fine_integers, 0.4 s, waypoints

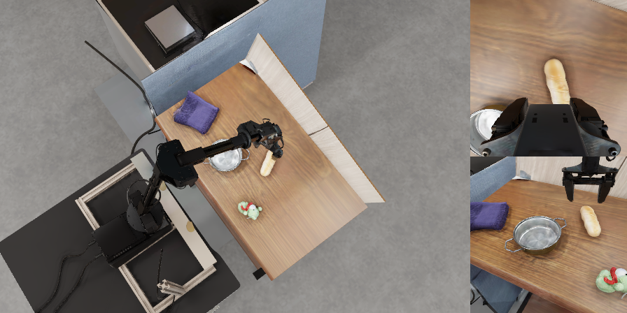R 376 -28 79, 4 -1 -100, 31 -95 2, 50. Camera 69 -333 1356, 17 25 -95, 83 -55 0
37618,-2841,7900,30865,4978,630,5020

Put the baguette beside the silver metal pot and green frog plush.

38247,-4464,6057,30232,8503,176,5020
